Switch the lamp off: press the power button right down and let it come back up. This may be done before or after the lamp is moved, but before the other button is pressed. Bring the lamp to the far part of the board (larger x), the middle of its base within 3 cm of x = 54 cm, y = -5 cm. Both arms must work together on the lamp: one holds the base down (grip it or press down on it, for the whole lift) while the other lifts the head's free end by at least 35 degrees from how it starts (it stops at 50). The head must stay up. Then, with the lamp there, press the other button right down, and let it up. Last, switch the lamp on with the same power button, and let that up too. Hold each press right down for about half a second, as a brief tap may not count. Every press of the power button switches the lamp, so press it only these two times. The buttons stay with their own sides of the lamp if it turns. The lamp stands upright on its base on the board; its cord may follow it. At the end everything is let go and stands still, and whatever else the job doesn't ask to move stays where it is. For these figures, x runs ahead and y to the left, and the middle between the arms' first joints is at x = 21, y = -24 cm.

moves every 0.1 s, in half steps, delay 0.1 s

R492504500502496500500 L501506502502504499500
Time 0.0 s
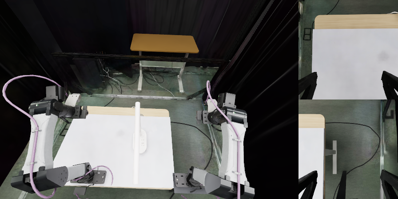C551 R587656339504588548600498495090 L406656345500588547600501498090

R484508498504494501500 L505512503502510499500
R460518494507486504500 L512526511507522496490
R438522490513476507500 L520528518515534491490
R420524490518470511500 L525532523519542488486
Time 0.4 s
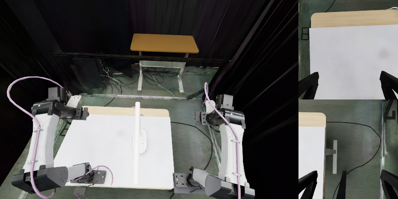C551 R583660338501587549600499501090 L407662344504589544600499491080

R413524494522468512500 L527528530524548488491
R434514502518474509500 L526512529523540489495
R435514504520474511500 L527512530523542489491
R431516505522474512500 L529514530526544488491
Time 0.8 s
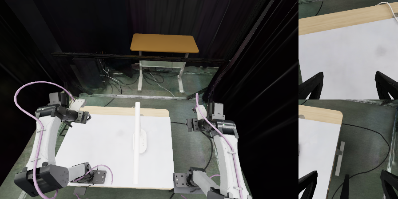C551 R572664336490583554599502515090 L409668347518586547596495474068

R438516501516476510500 L525514525521538489500
R432512501518474511500 L527520525521540489492
R427512504521474514500 L528522528522544487492
R438516501515478512500 L525522525518536488495
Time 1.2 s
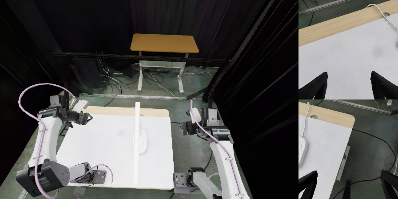C551 R561669335479579558595504530090 L412673349530582548590492457056

R432514499517476513500 L525524525518538488491
R429512502521476514500 L528524526522542487491
R438512501517478513500 L524520521519536488500
R434512500517476513500 L526526521520540487491
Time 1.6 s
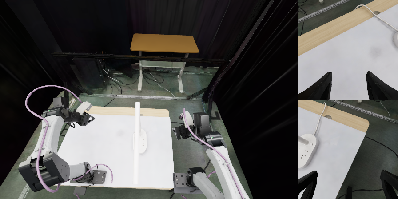C551 R550675332467575558590506543090 L415679351541579546582490443047

R427510504521476514500 L528524522520542485492
R435510502517478513500 L524520519518536486500
R432510501519478513500 L527524517518538486491
R429506504521476516500 L529524518520542485491
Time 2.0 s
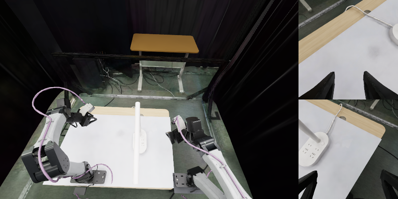C551 R541679331458569558584506554090 L417685353552575542571490430035

R438504501519478513500 L525520515518536486495
R434506502519478513500 L526526513517538484491
R425506502523476516500 L528524513519540482491
R434504500519478515500 L524518510517534484500
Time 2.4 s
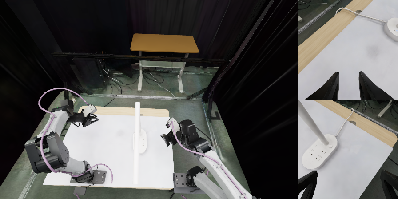C551 R531683330447563556575505566090 L419691355562570535556491418023

R435506502519478515500 L524516512519534484492
R436500506519480515500 L523508514521534483492
R434504502519478515500 L525508517519534482495
R440502499517478513500 L523508514517532484493
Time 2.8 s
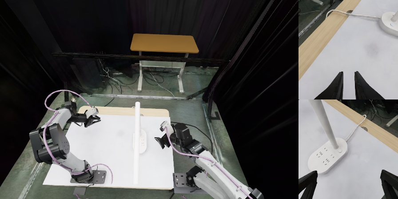C551 R522688328438558553567504574090 L421698358570566528542493410015

R450494502517482513500 L524502510515528483494
R456490503515484512500 L521496505512524485500
R463492501514486510500 L522492504508520484500
R467494500512488509500 L522492502506516485500
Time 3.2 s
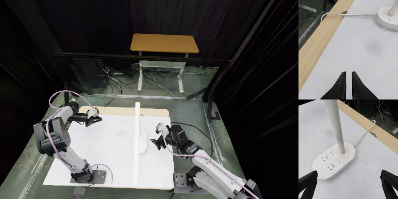C551 R516689328433553551562503578090 L422701359574563523532498405007

R472494497511490507500 L522490502504514485500
R474496497509490506500 L520492501504512485500
R476496498509490506500 L520492501502512484500
R476498498507490506500 L520492501502512484500
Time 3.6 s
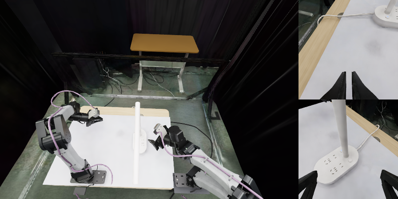C551 R512690328430550550559502581090 L423703360576562520525500403007

R480498497507490504500 L520488501502510484500
R485494496505492503500 L519486499500506485500
R490494498505494503500 L517484498500502485500
R493496496503494503500 L515482498497502487500
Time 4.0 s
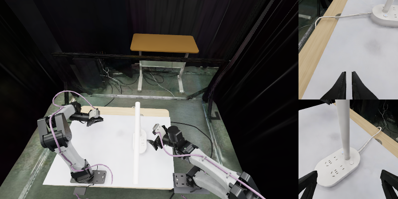C551 R511690328428549550558501582090 L423703360577561518522501403007

R493496496503494503500 L515482498497500487500
R493498496 L515482498497500487500
R495498497 L513486499497500489500
R497500497 L509490498498500491500
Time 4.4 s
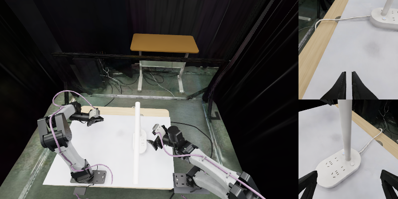C551 R511689328427548549556501583090 L424702360580558518522499402007

L504496499
hold
hold
hold
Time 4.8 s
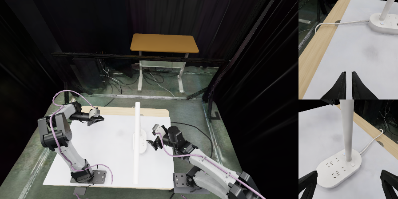C551 R510689328426547548555501583090 L425701360581556517522498402007

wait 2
R482504512503502505493
R465508524506500510493
R444514539511502515481
R433508551515504522484
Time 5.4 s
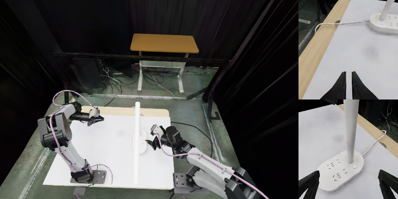C551 R506694329425547546553501585076 L425701360581556517522498402007

R427494558520506528491
R426480564523508533490
R427468566523508533490
R435458562521508530494
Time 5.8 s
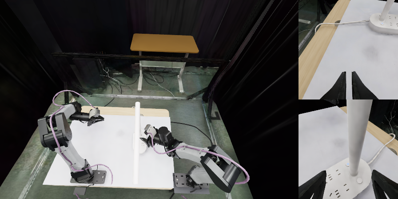C551 R495702334421541546552502586059 L425701360581556517522498402007

R447446555520508526500
R459444547517508521500
R475456533511508515490
R487470526506508510490
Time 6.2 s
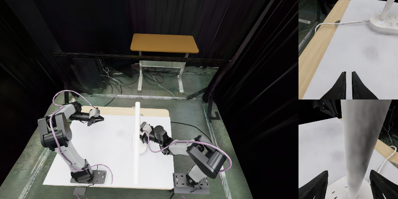C551 R488697340418530549552501586054 L425701360581556517522498402007

R495480519502508507495
R497486518501508504500
R498486516501506504500
R496488515501506504500
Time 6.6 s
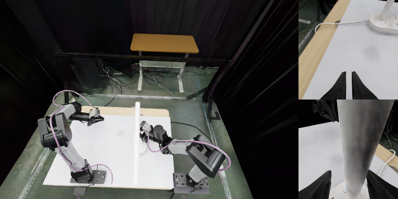C551 R487696340418529550553501585050 L425701360581556517522498402007

R497490514501506504460
R499494510501504502460
R501496504500502500469
R500498500500500500479
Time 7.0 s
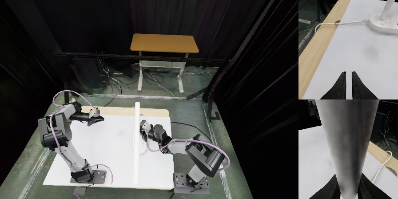C551 R487695342419527552555501584021 L425701360581556517522498402007

R498498500500500500479
R500498500500500500479
R500482500
R498466500
R500450500
